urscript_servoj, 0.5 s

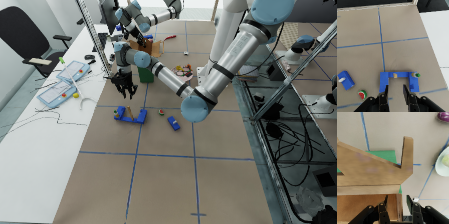R joints 56 -16 47 -130 139 16, 630 -140 237, -51 -5 -86, 3 -100 4, 49. L joints -69 -123 -93 -69 -116 -108, 660 509 269, 5 31 -95, 99 -16 0, 39. Camera 388 1115 996, 1 -56 -83, -100 -3 1
servoj([0.9843, -0.2708, 0.8137, -2.2711, 2.4316, 0.2742]) # right
rq_move(113) # right
servoj([-1.2021, -2.1523, -1.6195, -1.1995, -2.0216, -1.8854]) # left
rq_move(141) # left

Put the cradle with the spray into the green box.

servoj([1.0423, -0.1322, 0.6451, -2.3069, 2.4206, 0.1872]) # right
rq_move(102) # right
rq_move(139) # left
